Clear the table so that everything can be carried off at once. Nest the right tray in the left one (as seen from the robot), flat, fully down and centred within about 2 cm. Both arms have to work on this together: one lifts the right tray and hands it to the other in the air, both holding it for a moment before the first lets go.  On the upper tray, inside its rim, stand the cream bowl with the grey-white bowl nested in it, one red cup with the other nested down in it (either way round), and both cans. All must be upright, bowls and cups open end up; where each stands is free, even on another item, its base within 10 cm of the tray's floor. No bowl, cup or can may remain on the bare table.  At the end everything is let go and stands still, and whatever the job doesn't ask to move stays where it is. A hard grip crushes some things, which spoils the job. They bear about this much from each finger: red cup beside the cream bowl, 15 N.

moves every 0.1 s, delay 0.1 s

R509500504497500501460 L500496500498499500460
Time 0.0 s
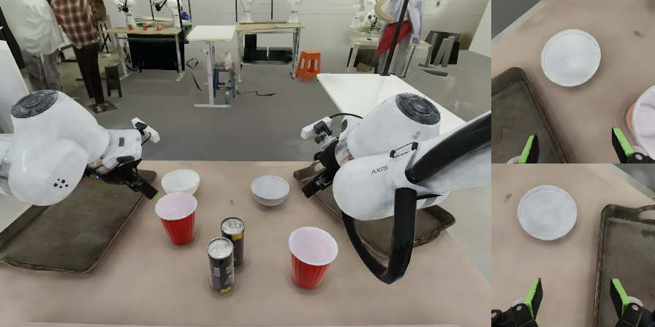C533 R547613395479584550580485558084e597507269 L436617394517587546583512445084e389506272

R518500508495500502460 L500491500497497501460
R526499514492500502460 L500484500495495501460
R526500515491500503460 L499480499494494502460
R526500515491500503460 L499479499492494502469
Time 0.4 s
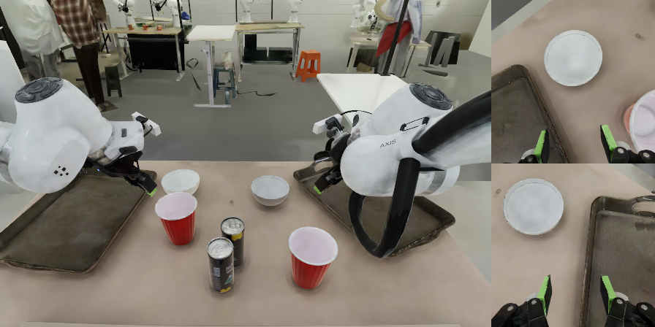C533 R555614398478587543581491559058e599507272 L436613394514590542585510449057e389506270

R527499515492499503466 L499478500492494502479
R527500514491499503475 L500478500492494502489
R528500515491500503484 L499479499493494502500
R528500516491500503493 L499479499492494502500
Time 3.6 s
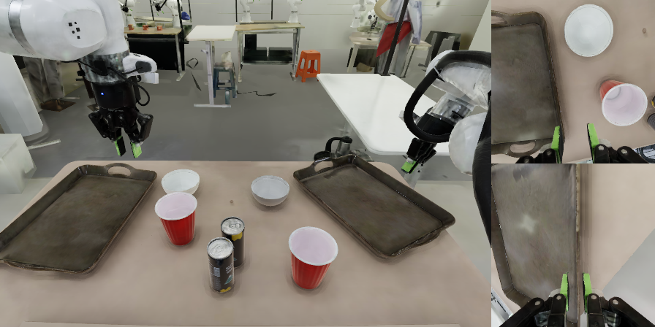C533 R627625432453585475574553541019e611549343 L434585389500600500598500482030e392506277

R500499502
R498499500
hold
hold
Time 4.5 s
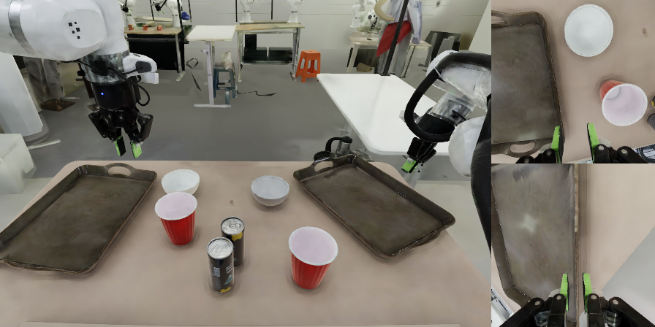C533 R627625433453585475574553540019e612550343 L434585389500600500598500482030e392506277

hold
R496507498
R492514496
R490519494
R492516494
R495512495
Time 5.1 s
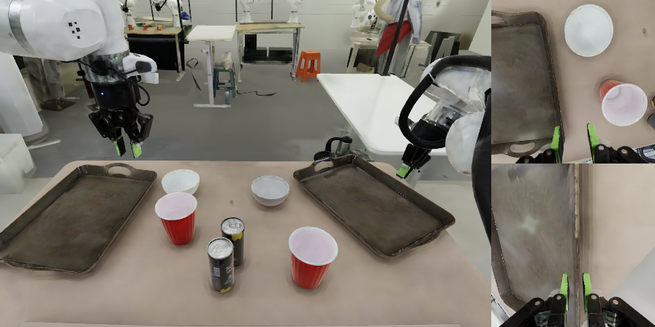C533 R624631432453584475574554540019e609548343 L434585389500600500598500482030e392506277

R496509496
R497508497
R497507497
R498506497499500500500
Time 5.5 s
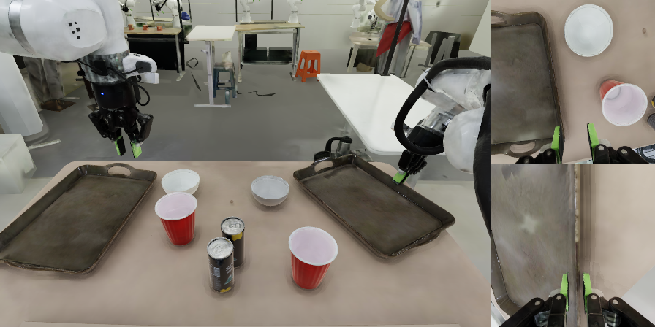C533 R622634430453584475574554540019e607547342 L434585389500600500598500482030e392506277

R498506498
R498506498
R498507499
R499504499500500500480
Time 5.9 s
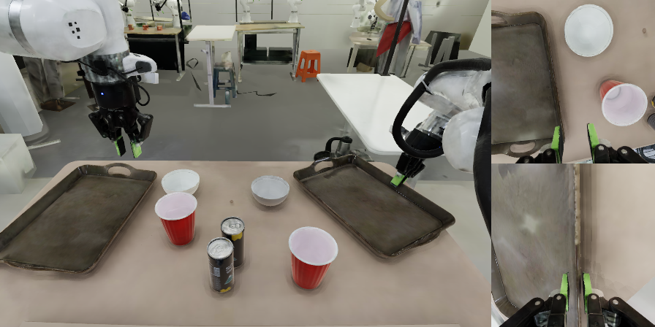C533 R621637429452584474574554539019e607547342 L434585389500600500598500482030e392506277

R500501500501500500480
R501499500501500500483
R501500499500500500492
hold
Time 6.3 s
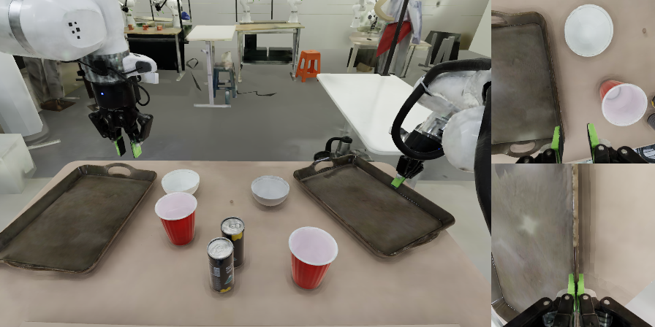C533 R620638429452584475575554539004e606546342 L434585389500600500598500482030e392506277

hold
hold
hold
hold
hold
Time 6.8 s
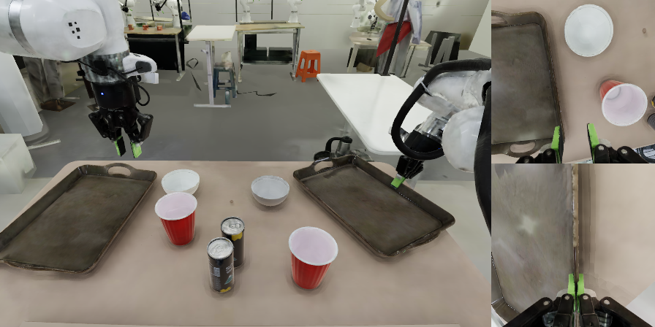C533 R620638429452584475574554539004e606546342 L434585389500600500598500482030e392506277

hold
R502489501
R503478502
R494468500
R484467497500502500496
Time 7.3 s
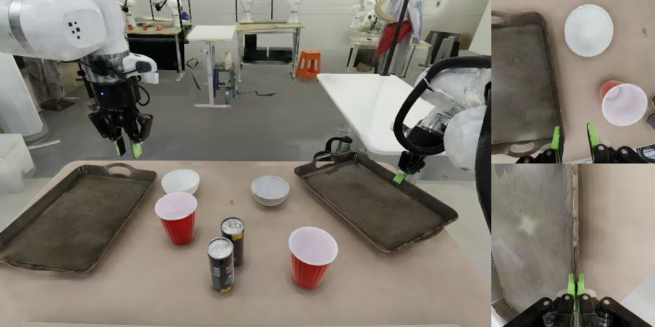C533 R621632430452584474574554539004e607545341 L434585389500600500598500482030e392506277

R482476496
R480479495501502500496
R480479494
R481481495501502500496
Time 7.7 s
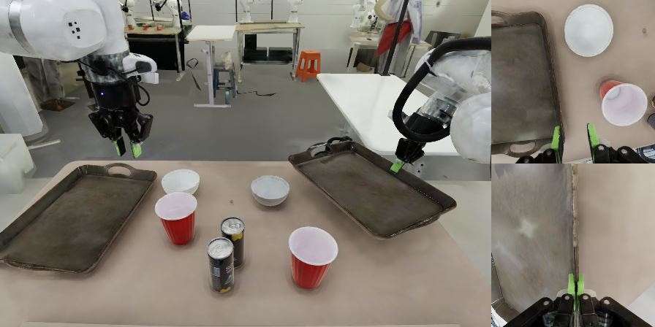C533 R614621428452584475575554537004e604539337 L434585389500600500598500482030e392506277

R479480495500502500496
R478481495500503500496
R481483495
R479481496501502500496 L502500500500499498500
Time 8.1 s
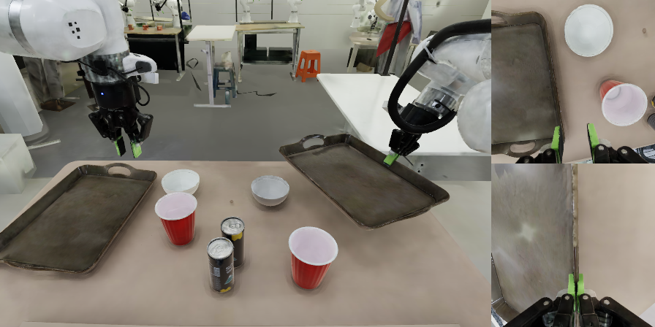C533 R605613426451584477577554535004e601532332 L434585389500600500598500482030e392506277

R479483494501503500496 L504500501500498497500
R472481494501503500496 L506500502500497495500
R469480493501503500496 L507501502500497494500
R470485493500503500496 L508501503500496493500
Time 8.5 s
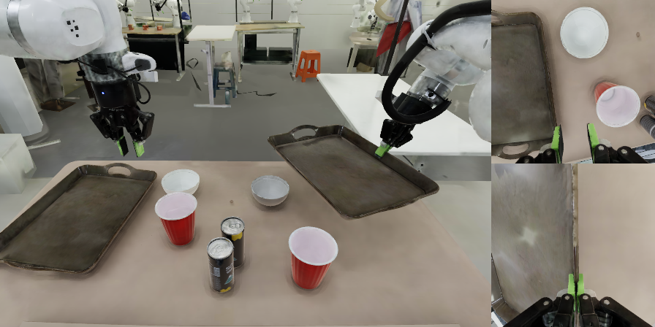C533 R596605424451584479578554533004e598526325 L436585389505600499599495485030e392506277

R470489493500503500496 L508501503500496493500
R468490492501503500496 L509501503500496493500
R467491492501503500496 L509502502500496493500
R467495491501504501496 L509502502500496493500
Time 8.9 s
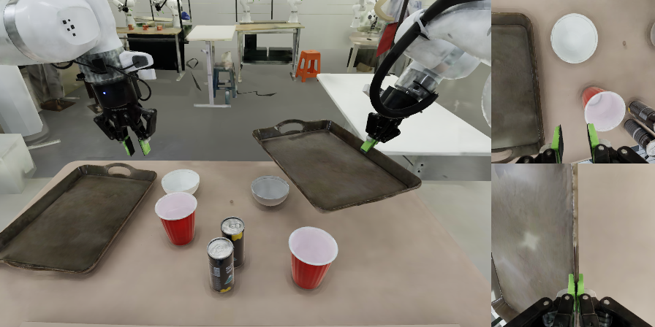C533 R583600421450584480579554529004e595521319 L440585390515599499598485491030e392506277

R467498492501504501496 L508501502500496493500
R466499492501504500496 L508501503500496493500
R466499492501503500496 L508501503500495493500
R466499492501503500496 L509502502500495492500
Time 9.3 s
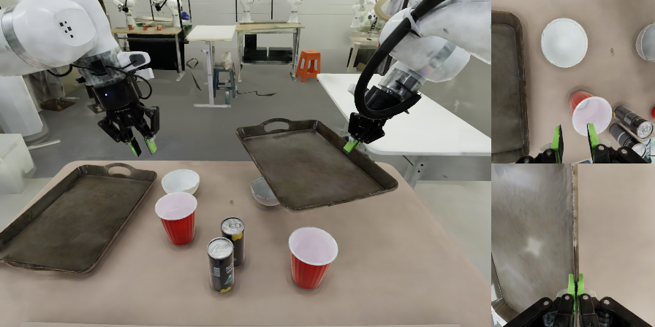C533 R569599417449584483580554526004e593517312 L444585392525597500597475498030e392506277

R467500492501504501496 L509502502501496492500
R466500492501504501496 L509502502501496493500
R466499492501503501496 L508501501501496493500
R466499492500503500496 L509501501500496493500
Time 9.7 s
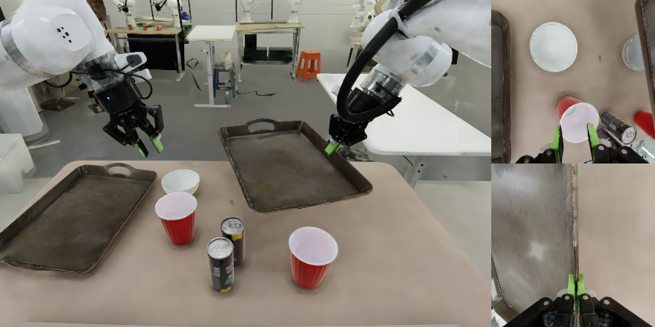C533 R556599414449584485581554522004e591514307 L447586393535594502594465504030e391506277

R466499492500504500496 L508502502501496493500
R466499493501504501496 L508502502501496493500
R467499493501504501496 L508502502501496493500
R480499495 L504501500501497496500
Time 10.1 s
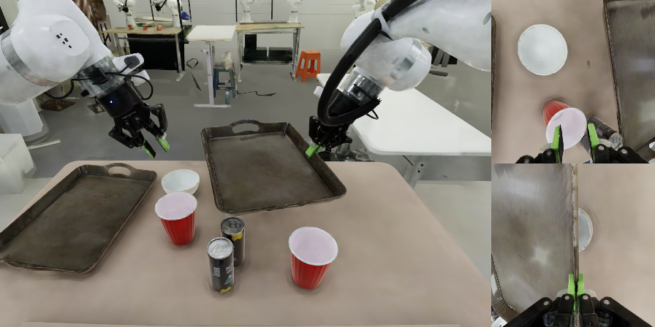C533 R542599411448585487583553518004e589513303 L451587394544590505589456509030e391506277

R483499496 L504501500501498497500
R484499496501502501496 L504501500500498496500
R479499496 L504502501500498496500
R484499497 L502501501501498497500
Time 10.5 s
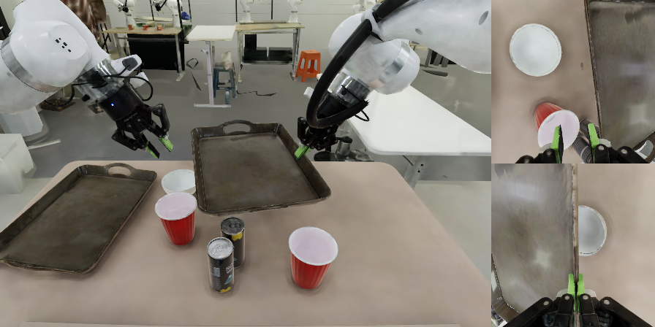C533 R534599409448585488583553517004e589512302 L453587394549587506586451512030e391506276

R490499498501502501496 L503500501
R491499499 L502501500501499498500
R489499497
R490499497 L501501500
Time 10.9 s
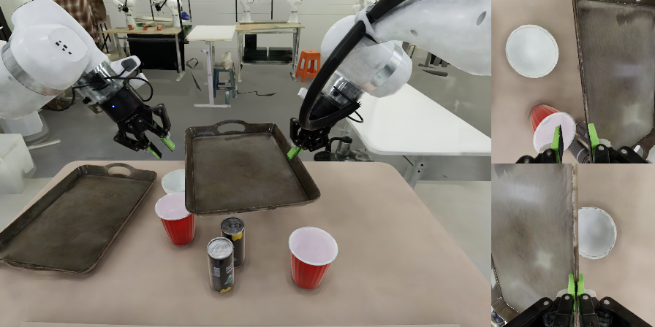C533 R530599408447584490583554516004e588512301 L454587395551586508584448513030e390506276

R493498499500502500496 L501500499500499499500
R492498499 L501500500
R492499498 L500501500501499499500
R495499499
